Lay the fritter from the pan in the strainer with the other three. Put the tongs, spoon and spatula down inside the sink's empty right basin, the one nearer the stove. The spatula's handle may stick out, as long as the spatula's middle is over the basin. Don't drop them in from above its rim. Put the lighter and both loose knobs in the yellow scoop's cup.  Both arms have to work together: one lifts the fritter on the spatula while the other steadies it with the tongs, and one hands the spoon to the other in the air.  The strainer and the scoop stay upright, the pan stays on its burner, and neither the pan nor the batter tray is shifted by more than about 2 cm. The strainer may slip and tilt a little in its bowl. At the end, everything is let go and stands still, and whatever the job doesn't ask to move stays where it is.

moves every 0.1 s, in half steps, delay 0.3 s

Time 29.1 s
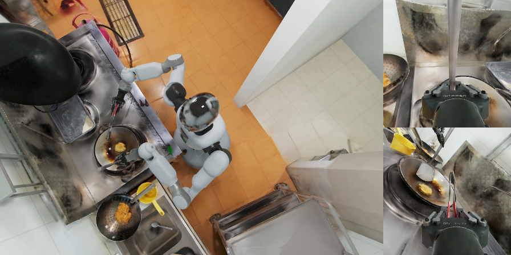C578 R355847345457539418429430504025e474814425 L370831256418552477465484592014e488811205

R500480484545488522490
R500480482545486522490
R500482482543486521490
R500484484542488520490 Le495478488
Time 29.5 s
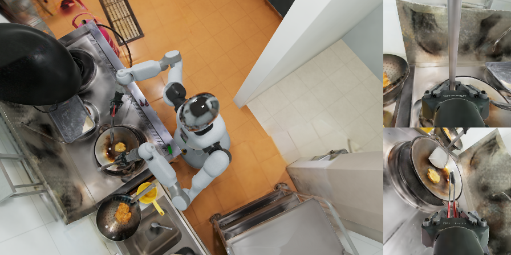C578 R354846343455559432440424474025e469808428 L370831256417552477465484592014e487808203

R501486485533490515490 Le495476488
R504488484524492510490
R503492490511496506490
R503494490
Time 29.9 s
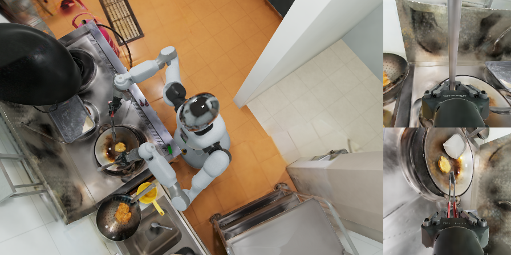C578 R354844341451570448452429449025e463802431 L370831256417552477465484592014e487807203

R502496496
R502496496
R501496498
R499496497
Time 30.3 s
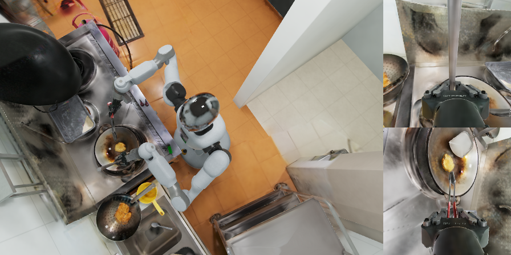C578 R354843340451572451454431445025e461800432 L370831256418552477465484592014e487806202

R499496497
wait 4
R500504500503498499490 L499506502
R499510497 L497512501
R499514497 L498514499
R500516500501498498490 L500512500502500501490
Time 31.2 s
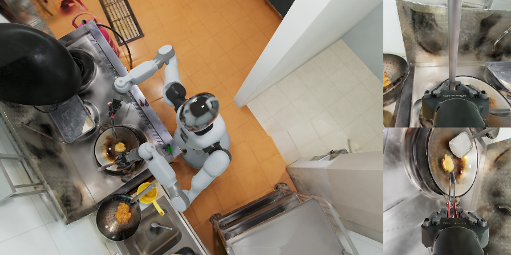C578 R354843339451572451455431444025e460800432 L370831257417552478465484592014e487806202

R498516499504496497490 L500510500
R497514501 L499510497e499490493
R498510499 L497510501e497488494
R496510498501498498490 L496508498499500502490
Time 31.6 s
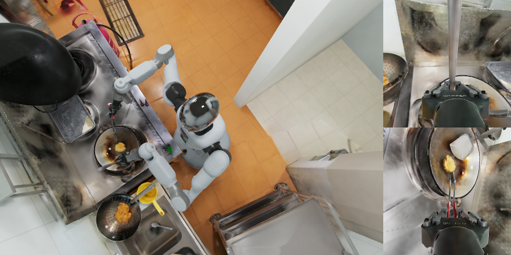C578 R354846339452573451455432442025e459799432 L369833257417551478465483592014e487806202

R498510499 L498510499
R497510501 L501512498
R500510500 L501512498
R499512502 L501512498
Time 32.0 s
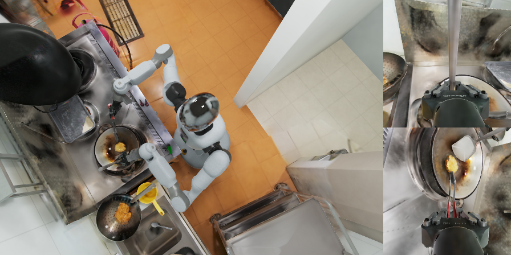C578 R354847338454574451455433441025e458798432 L369834257416550478466483592014e487805201

R499510502 L501512498
R499512502 L501514498e497492496
R500512500 L499512497e497492496
R499512502 L499510497
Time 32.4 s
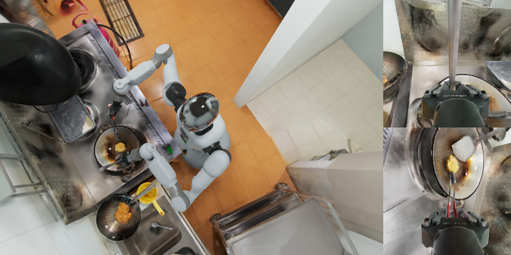C578 R354849338454574451455433441025e457798432 L369836257416550478466483592014e487805201

R499512502 L499510497
R498512504 L501514498
R500514504 L501512498
R500514504 L502512496
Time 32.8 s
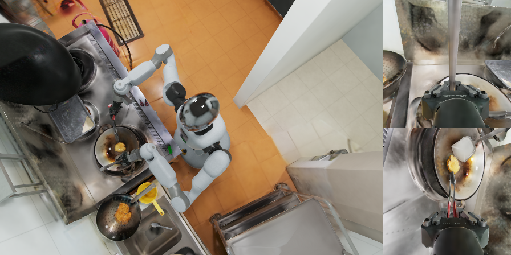C578 R354850338454573451456432441025e457798432 L369837257416550479466483592014e487805201

R500500500500500500490 L500500500500500500490
R500500500
hold
hold
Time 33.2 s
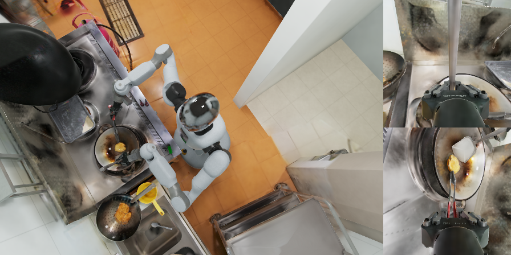C578 R354851338453573450456432441025e457798432 L369837257416550479466482592014e487805201

hold
R499506502
R501508503
R501510503
R500514504
R502512505
R500500500500500500490
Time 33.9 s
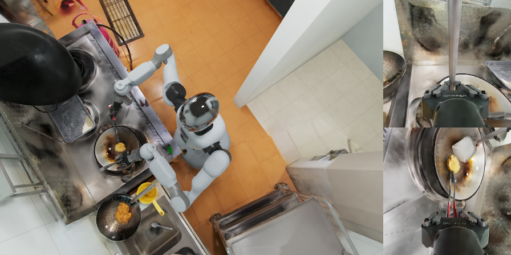C578 R354852337453573450456432441025e458798432 L369837257416550479466482592014e487805201

R500500500
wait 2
R502496505501500498490 L501504503
R502492508504502497490 L500506504499500497490
R500492504 L498506512
R500498500 L493506517
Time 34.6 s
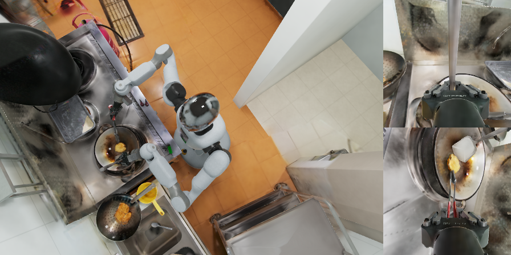C578 R354852338453573450456432441025e458798432 L369837257416550478466482592014e487805202

L491508520
L491508520
L493506521
L493506521
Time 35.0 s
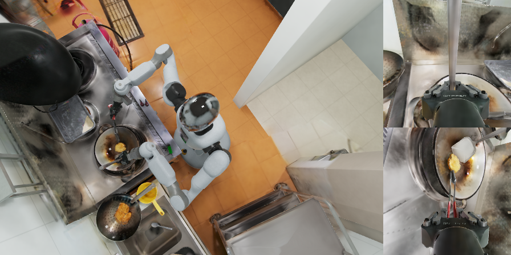C578 R354851338453574451455433441025e457798432 L367838260416550478466483592014e485806203

L495510513504500502490
L500512504510500503490e506498492
L506520489517500507490e533506477
L510526481522500510490
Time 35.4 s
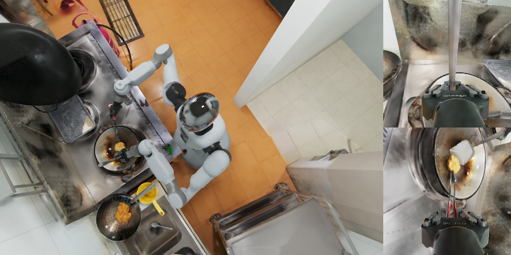C578 R354851338453574451455433441025e457798432 L366838263416550478466482592014e484806205

L514532478527500510490
L514534478528502511490
L513536480528500511490
L514536482528500511490
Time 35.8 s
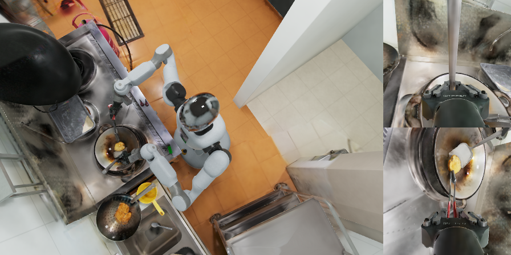C578 R354851338453574451455433441025e457798432 L367842259413547485467466588014e492809201

L511538488528502511490
L510540485528500511490
L506538489525500509490e553538508
L504534493523500508490e544536512
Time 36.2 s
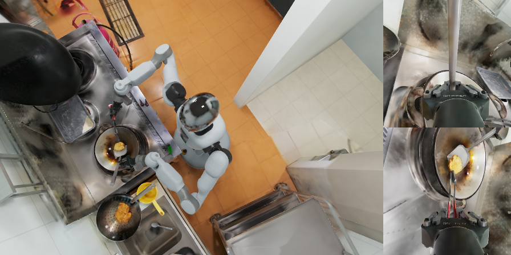C578 R354851338453574452455433441025e457798432 L369849255409541495472446580014e505815197

L502532496521500507490
L503530499519500508490
L501522503513500505490
L501518507510500503490
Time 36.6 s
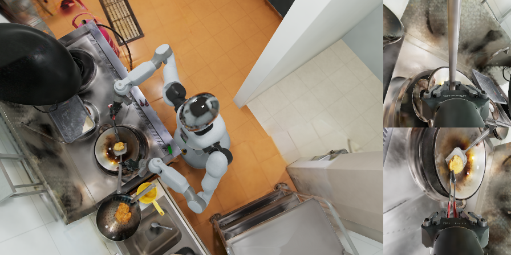C578 R354851338453574452455433441025e457798432 L370855253406535502476432569014e514821198

R510478503498498508490 L500510509
R519456503497498519490 L502506510
R539466491493498535490 L502504510
R555486477490494544490 L502502510
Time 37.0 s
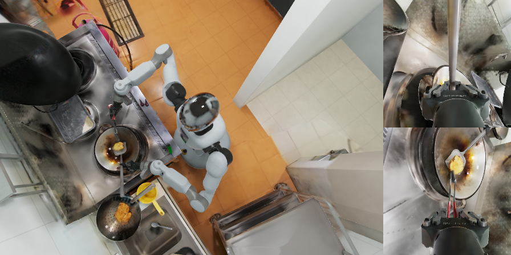C578 R354850339452573451457432440025e462800431 L370858252405532503477427564014e517823199

R567512472489494537490 L502502508
R557520474490496531490 L502504505
R534516484494498515490 L503504504
R517510493 L501504503
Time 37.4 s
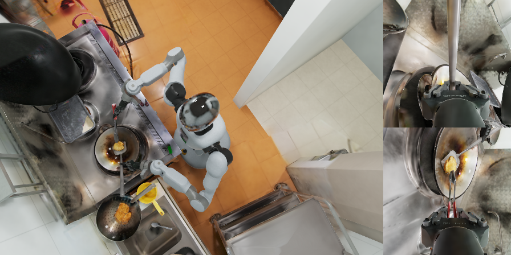C578 R363846336435554446480420443025e480805430 L370858253405532503478427564014e517824199

R498496499
R498496499
R497496501
R497496501
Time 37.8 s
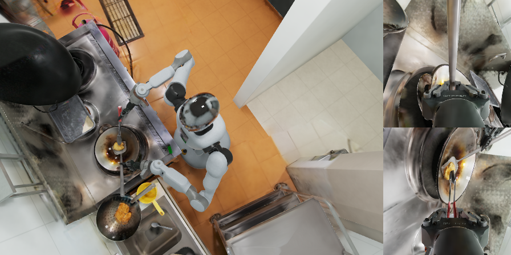C578 R367849334433549444486418444025e490807427 L370858253405532504478426564014e517824199

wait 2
R496500500
R494504499
R492508498
R492510498
R492510498
R492510498
R495510497
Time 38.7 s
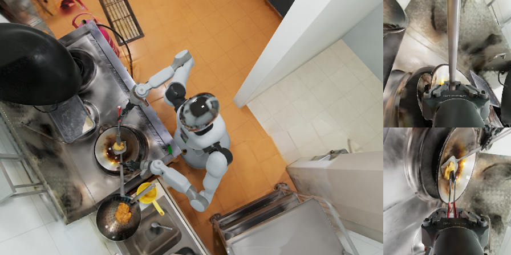C578 R366849334433549445486418445025e489808427 L370858253405532504478426564014e517824199

R496510498
R500510500
R500512500
R500514500
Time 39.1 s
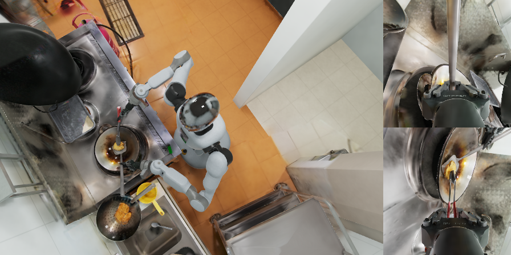C578 R365851334432549445486418445025e488809427 L370858253405532504478426564014e517824199

R500500500
R500500500
hold
hold
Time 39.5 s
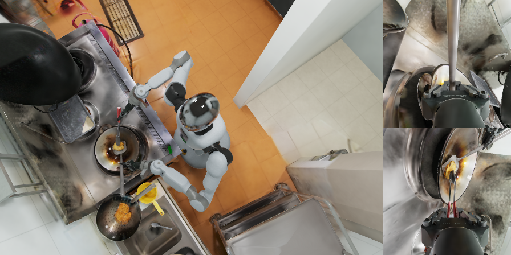C578 R365851334432548444486418445025e488809427 L370859253405532504478426564014e517824199

hold
R501506498
R501510498
R496498491499498502490 L501484494503496499490
R492484485 L502468488503492499490
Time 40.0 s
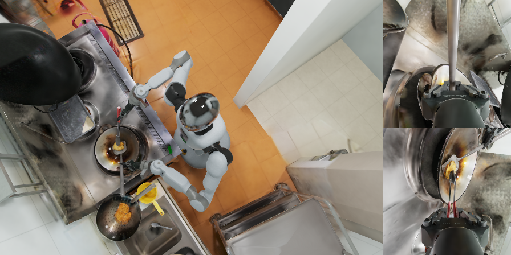C578 R365851333432548445487418445025e487809427 L370859253405532504478426564014e517824199

R489464478499496502490 L500448479504490500490
R485448474 L495432470505488503490
R482440466498496504490 L491418454503486506490
R483440455496496503490 L492420451503486506490
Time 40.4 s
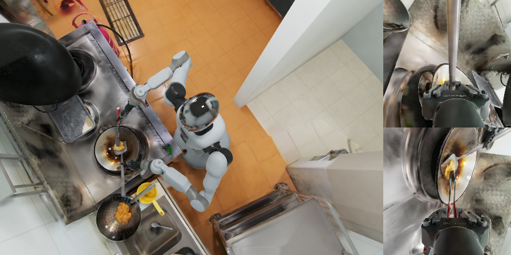C578 R364849331433548444487418445025e484810427 L372858253407536501472426561014e517823199

R483442439495494504490 L496426435503484506490e515494490
R485448426497494505490 L499428422503484506490e522494489
R487454414498494504490 L502436411503484506490
R488456403496492503490 L504438407501482507490
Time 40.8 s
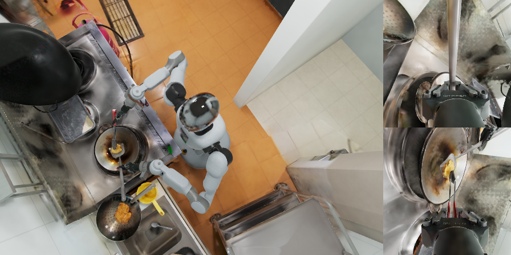C578 R360839323434547441489417446025e474810427 L372847245407535494468424557014e519821197

R489458401496490503490 L506440404501482507490
R489462401498492504490 L506438404502482508490
R491468402498494504490 L511444399501480507490e532494490
R497472399498492504490e403500457 L516448402501480507490e533498493
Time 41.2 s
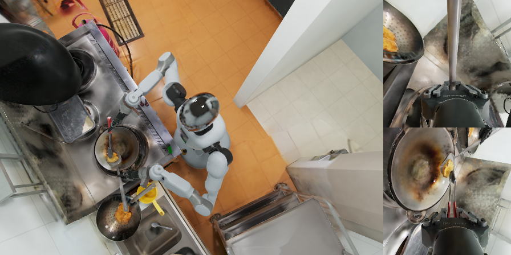C578 R358830305436545438493416447025e456811424 L375840229408535485463423552014e524819194

R502480399498492504490e417518444 L524460404501482507490
R503484397497494505490 L529466400501480507490
R510492396495494502490 L530472401501480507490
R514496394495492502490 L533474404501480507490
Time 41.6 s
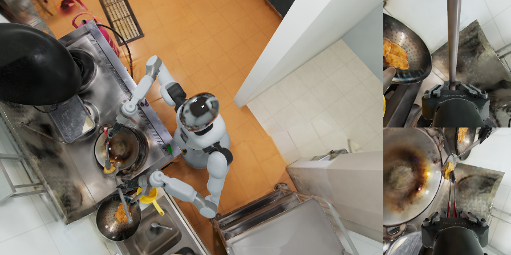C578 R357825286437543435497415447025e437813416 L379834211409534474458422546014e530818192

R514502397496492503490 L537480406501480507490e542502502
R519506397497494501490 L538482407501480507490e543504505
R523510397496494500490 L542488409499480506490
R524512395495492502490 L543488407499478506490
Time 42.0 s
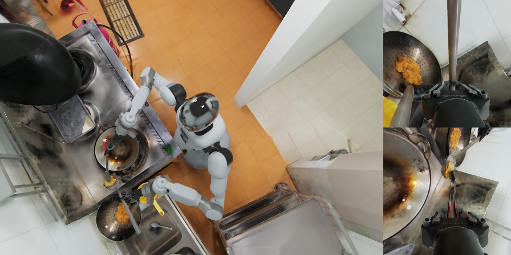C578 R359825266439540431502414449025e428823400 L387833193413532463454421540014e538816190

R525518398497494501490 L544492410499480506490
R526520400497494501490 L545494408499480506490
R527520399497492501490 L546496406499478506490e535506512
R524520400497494501490 L543496407499478506490e530514516
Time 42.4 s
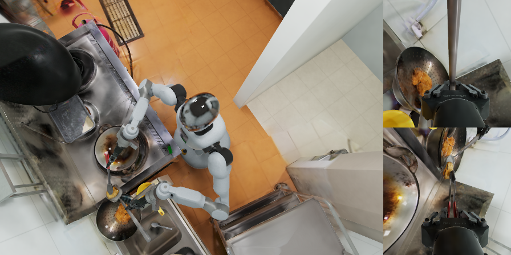C578 R363828246442538428505413450025e424831383 L396836178418532453450420533014e546816191

R524518400496494503490 L542496409500480504490
R527520399496494503490 L543494407499480506490
R524528408497494501490 L539496414498480504490
R522532416497494501490 L534504423497482501490e508518515
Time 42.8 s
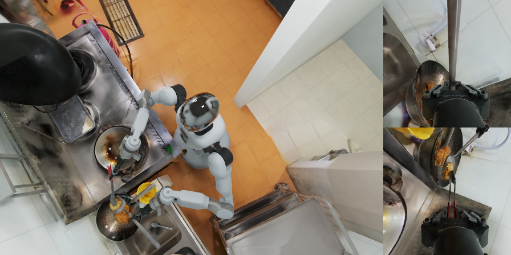C578 R368831227444536425508412452025e423836367 L405840163424532443447419525014e553816192

R510546447 L518506446493486496490e495524518
R504556471500496500490 L505514466493490492490
R498558490 L492512485494496490490
R498558499500498500490 L487504486493498492490
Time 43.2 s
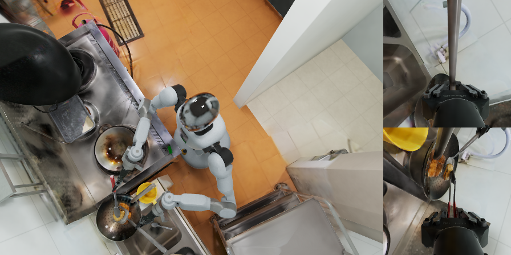C578 R372837211447533422511412454025e424838356 L412844150432532435443421521014e555817194

R501522507 L483478489492498489490
R501492519 L480458491491498484490e456498490
R499466522 L471434496488498471490e429492485
R498460524 L462424503486498463490
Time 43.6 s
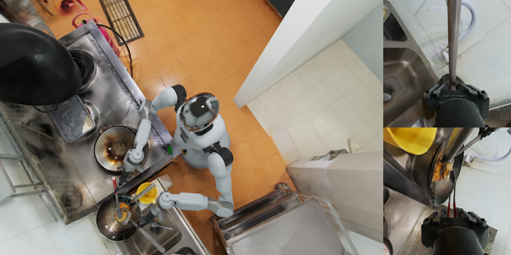C578 R372846211448533422512412454025e425839356 L410848150435537433435428523014e548819194

R499464522 L490422493486498467490
R500466521 L525432479488498476490
R501480512 L554436467492498489490
R500492504 L562434469496498503490
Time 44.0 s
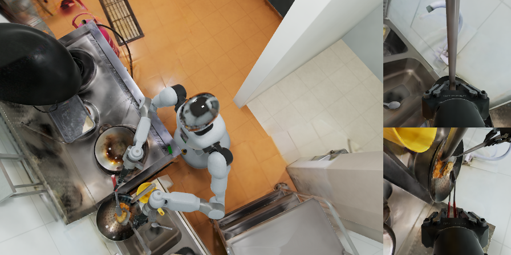C578 R371840215448533422512412454025e424838359 L405837152446547430419448528014e539816190

L558436472500498513490
L546444477501498519490
L524460485500498513490
L507472490499498506490
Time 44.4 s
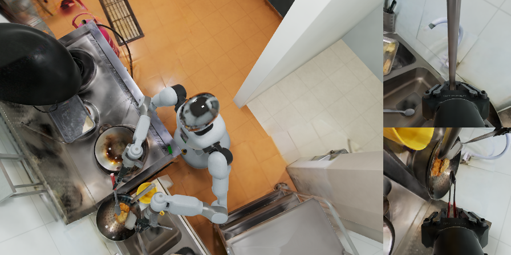C578 R371838217448533421512412455025e424838361 L417829147448548429417453529014e543810187

L498480495
L500480491
L498478490
L498478490
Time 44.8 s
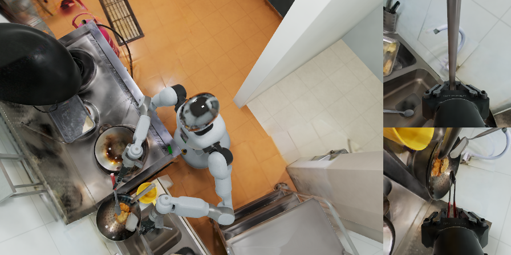C578 R371838217448533421512412455025e424838361 L420827146447547429418449528014e549808186

L499484493
L500490496
L499494497
L499496497
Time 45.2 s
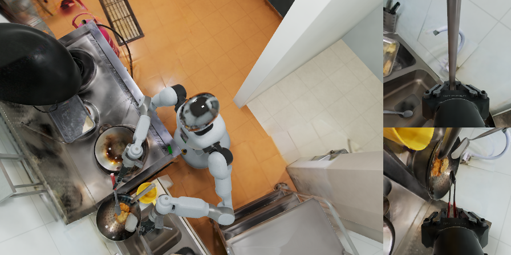C578 R371838217448533421512412455025e424838361 L420825145446546429419448528014e549808186

hold
hold
hold
R506492501491496491490 L507500479498498504490
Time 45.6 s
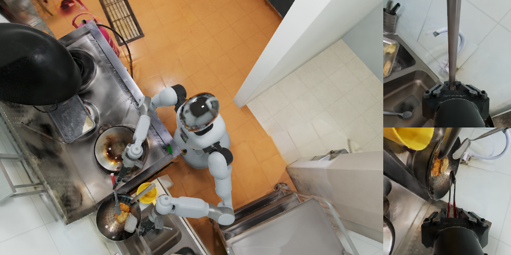C578 R371838217448533421512412455025e424838362 L420824145446545429419448528014e550807186

R513486500484492483490 L515502458497496510490
R518474505475488471490 L531508421494490515490
R526468507466484461490 L540514399495488518490
R524462510464484458490 L547520382494486520490
R524466510463484455490 L551524380495484522490e537514520
R524464510461482454490 L550554393499484522490e524532527
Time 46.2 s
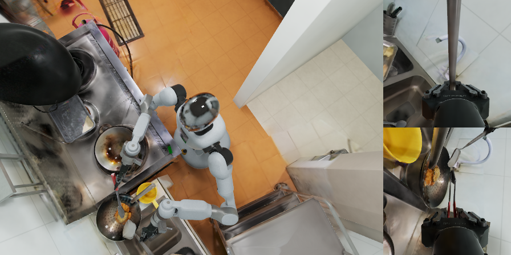C578 R376832217463527411496404472025e427839365 L424824132445536425425440527014e556807187

R522470510463484455490 L548580406507484522490
R523470508463484455490 L542612434514484516490
R527470505464482453490 L539624453517484516490
R521472507467482451490 L529634479520488513490
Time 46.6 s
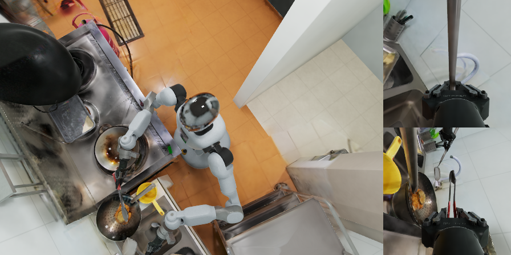C578 R382824219482509402467406497025e434842368 L433831111447525419434427520014e562810191

R522472505467482451490 L528638490522490510490e488566548
R522474505468482449490 L524634502522492510490e485566553
R523476503472482446490 L523634508523492508490
R521476502476480447490 L521634511523492508490
